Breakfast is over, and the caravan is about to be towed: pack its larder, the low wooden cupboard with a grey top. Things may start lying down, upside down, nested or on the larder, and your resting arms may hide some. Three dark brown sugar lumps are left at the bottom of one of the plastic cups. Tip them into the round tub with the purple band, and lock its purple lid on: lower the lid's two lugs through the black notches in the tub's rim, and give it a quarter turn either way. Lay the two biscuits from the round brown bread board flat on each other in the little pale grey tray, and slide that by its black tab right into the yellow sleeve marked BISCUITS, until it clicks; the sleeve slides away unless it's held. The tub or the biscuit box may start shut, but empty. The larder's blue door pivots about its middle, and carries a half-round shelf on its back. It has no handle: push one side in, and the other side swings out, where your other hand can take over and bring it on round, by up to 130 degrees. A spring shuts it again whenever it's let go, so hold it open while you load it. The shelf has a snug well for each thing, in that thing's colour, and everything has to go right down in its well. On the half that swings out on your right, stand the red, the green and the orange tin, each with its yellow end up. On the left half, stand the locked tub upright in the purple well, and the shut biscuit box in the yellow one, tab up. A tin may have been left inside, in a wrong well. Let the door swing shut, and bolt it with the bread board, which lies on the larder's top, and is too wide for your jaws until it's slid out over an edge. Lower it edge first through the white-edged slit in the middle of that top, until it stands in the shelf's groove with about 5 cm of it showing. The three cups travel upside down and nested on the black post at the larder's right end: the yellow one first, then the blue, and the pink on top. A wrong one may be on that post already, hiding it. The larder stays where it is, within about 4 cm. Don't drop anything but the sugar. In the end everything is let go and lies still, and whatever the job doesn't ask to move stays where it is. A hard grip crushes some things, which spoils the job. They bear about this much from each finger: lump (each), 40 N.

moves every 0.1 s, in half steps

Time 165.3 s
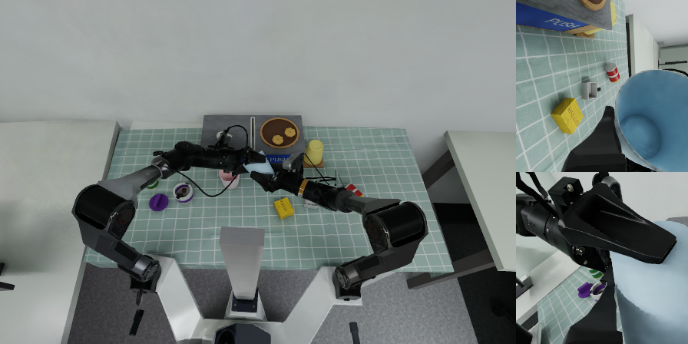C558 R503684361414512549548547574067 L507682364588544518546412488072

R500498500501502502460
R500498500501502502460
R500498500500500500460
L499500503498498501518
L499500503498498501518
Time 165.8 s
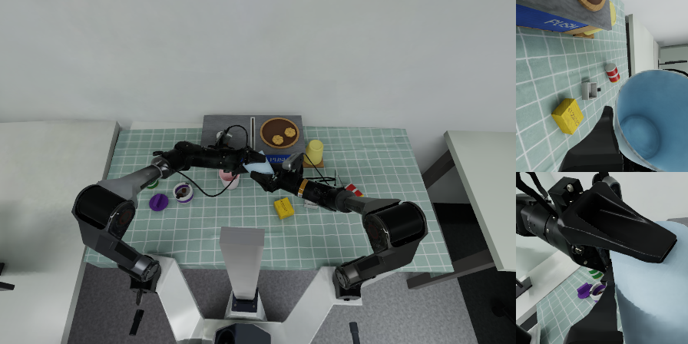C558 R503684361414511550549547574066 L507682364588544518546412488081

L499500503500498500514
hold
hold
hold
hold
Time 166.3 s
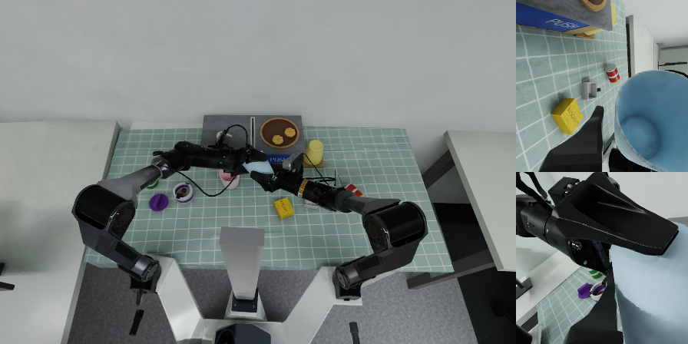C558 R503684361414512550549547573066 L507682364588544519546412489088

hold
hold
hold
hold
L479490496
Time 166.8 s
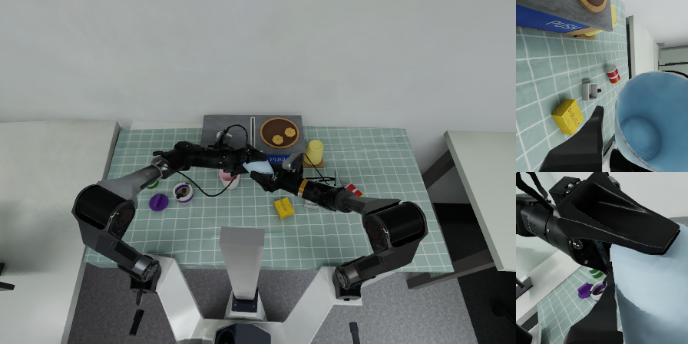C558 R503684361414512549549547574066 L507683365588544519546412489088

L457482492499500503500
L447480488501500506500
L447482483499502509500
R510500519494512501490 L457502486501504522500
R521500539487522501490 L461518491503502532500
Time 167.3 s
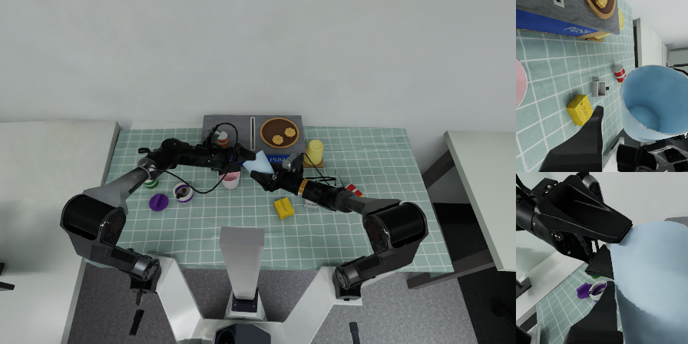C558 R503684362414512550549547573066 L498681364585548521551415488088

R533498558481534502490 L467532494505500541500
R539492566476540506490 L470540502506498545500
R538492558476538506490 L474542505509496546500
R530492546479532507490 L475540507510496544500
R526492535482528508490 L474538511512496543500
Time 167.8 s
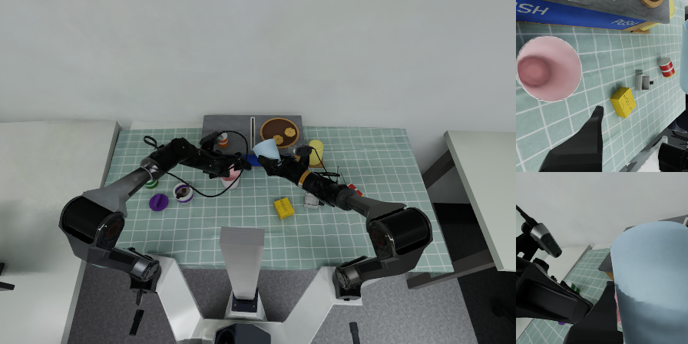C558 R511683374429520568565557551066 L491691362564573522576437486088

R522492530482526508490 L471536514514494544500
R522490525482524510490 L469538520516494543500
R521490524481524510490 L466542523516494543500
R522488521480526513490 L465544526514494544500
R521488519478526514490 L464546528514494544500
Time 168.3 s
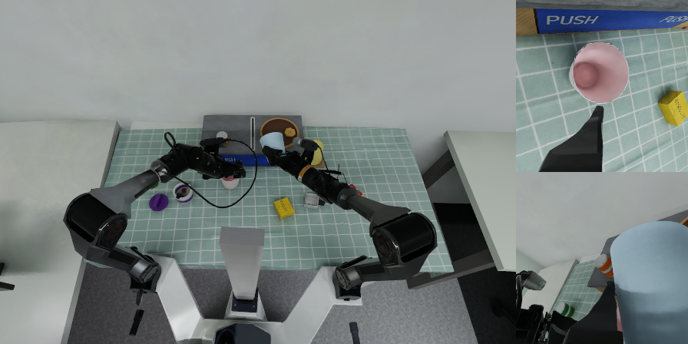C558 R515681379441525576568566531066 L484702364538588529592466483088

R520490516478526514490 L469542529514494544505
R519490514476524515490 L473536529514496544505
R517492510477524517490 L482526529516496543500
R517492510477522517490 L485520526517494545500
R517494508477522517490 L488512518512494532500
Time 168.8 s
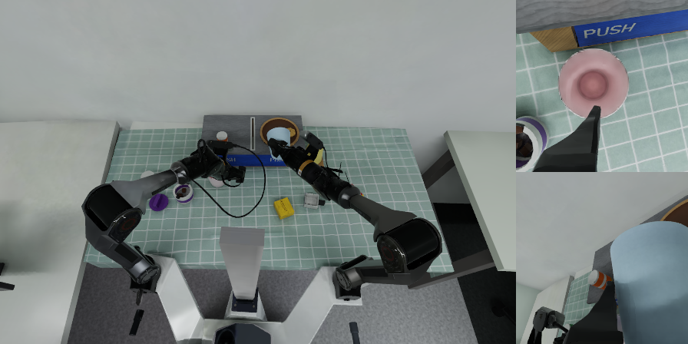C558 R519679382451533581565576509066 L479709369511592538598496482093

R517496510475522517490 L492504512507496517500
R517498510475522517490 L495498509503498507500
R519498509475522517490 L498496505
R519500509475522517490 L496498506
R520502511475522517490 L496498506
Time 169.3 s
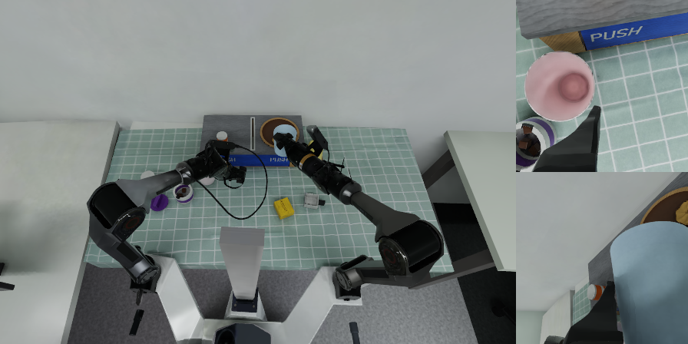C558 R524678384460541582556582486066 L479710370506592540599501483093

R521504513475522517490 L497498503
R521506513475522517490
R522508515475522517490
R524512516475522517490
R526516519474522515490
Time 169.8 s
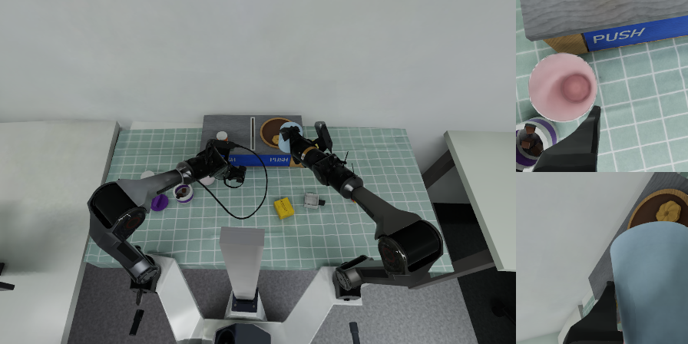C558 R528677387467549581541584465066 L478709370505591540599502484093

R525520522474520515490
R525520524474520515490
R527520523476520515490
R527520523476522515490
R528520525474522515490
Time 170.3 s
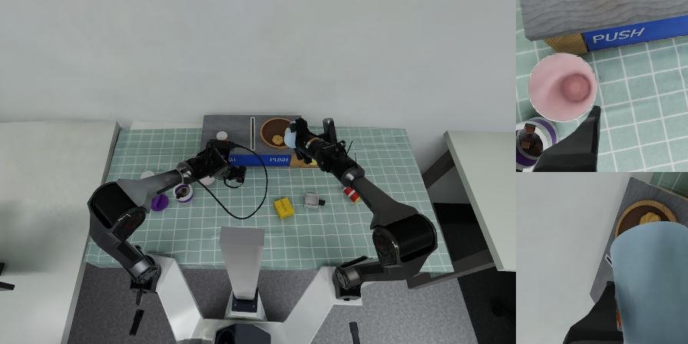C558 R533679391473557577527582449066 L478709370505591540599502484093

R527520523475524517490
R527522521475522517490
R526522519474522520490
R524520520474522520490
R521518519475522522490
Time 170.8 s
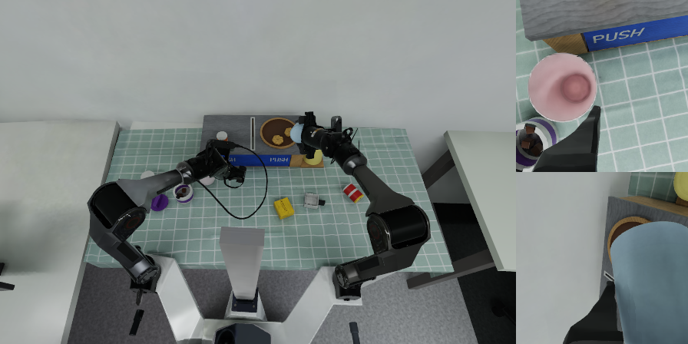C558 R539680396477566572508575434066 L478709370505591540599502484093

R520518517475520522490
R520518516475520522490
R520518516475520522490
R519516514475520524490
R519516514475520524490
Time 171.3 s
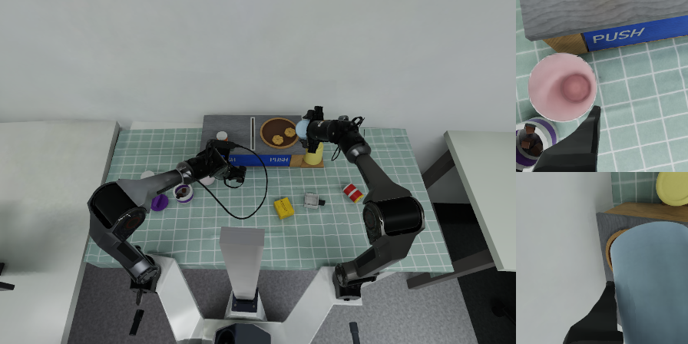C558 R544681400477573564485563423066 L478709370505591540599502484093

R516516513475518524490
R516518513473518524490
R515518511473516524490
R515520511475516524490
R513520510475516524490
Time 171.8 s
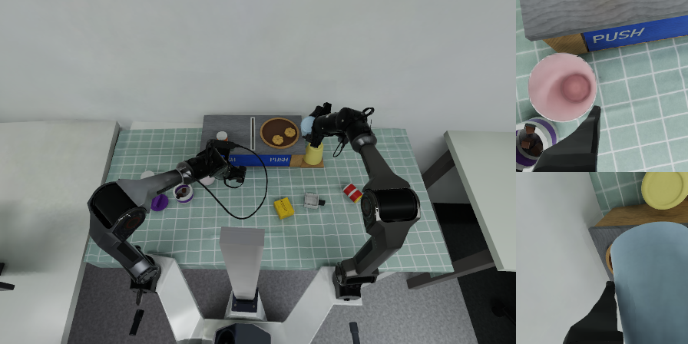C558 R548683403473578556467547418066 L478709370505591540599502484093

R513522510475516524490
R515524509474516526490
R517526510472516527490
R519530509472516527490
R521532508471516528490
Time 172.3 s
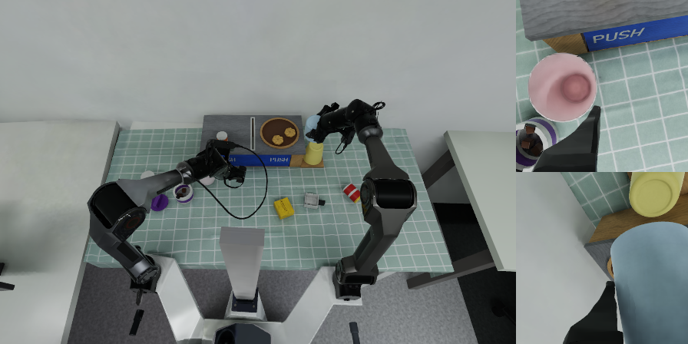C558 R553686406466581547452528417066 L478709370505591540599502484093

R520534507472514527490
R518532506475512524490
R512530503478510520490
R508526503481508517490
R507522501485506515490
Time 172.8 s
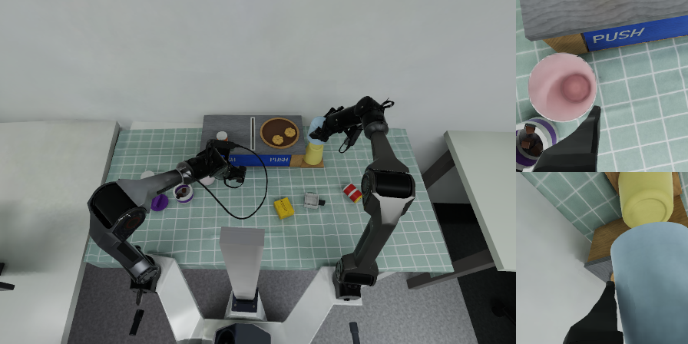C558 R557690407460582540443512419066 L478709370505591540599502484093

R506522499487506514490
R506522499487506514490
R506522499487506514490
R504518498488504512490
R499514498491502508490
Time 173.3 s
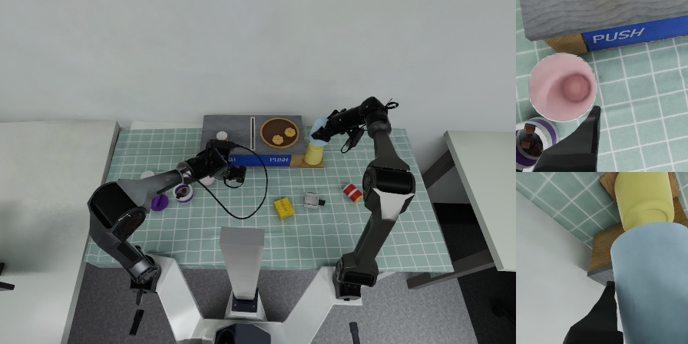C558 R559693408456582537439504420066 L478709370505591540599502484093

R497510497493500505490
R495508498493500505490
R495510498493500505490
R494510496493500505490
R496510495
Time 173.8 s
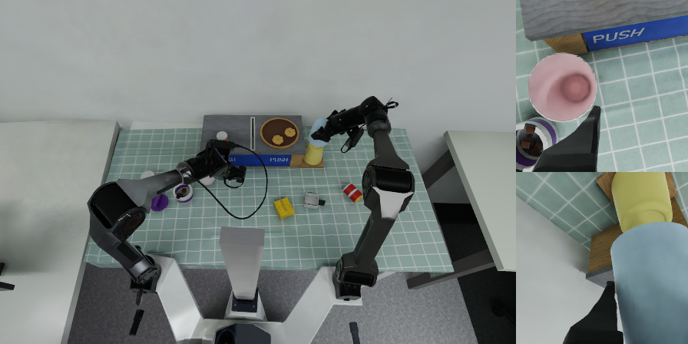C558 R559693408455582535440501420066 L478709370505591540599502484093

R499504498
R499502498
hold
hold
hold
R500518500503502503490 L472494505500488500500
